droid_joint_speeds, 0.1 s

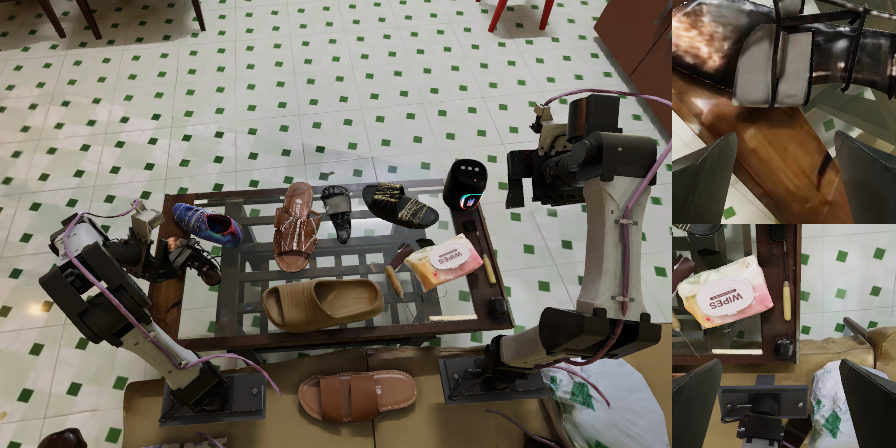R joints -11 85 109 -87 -4 -10, 269 -356 308, 46 -1 -89, -1 -100 1, 87. L joints 39 109 75 -59 38 68, 295 448 53, 35 -51 -78, -53 -80 29, 73. Camera -134 48 964, 50 -3 -87, -7 -100 -1

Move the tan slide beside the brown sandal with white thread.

[0.00, 0.00, 0.00, 0.00, 0.00, 0.00, 0.00, -0.14, -0.27, -0.02, -0.31, -0.11, 0.13, 0.16]
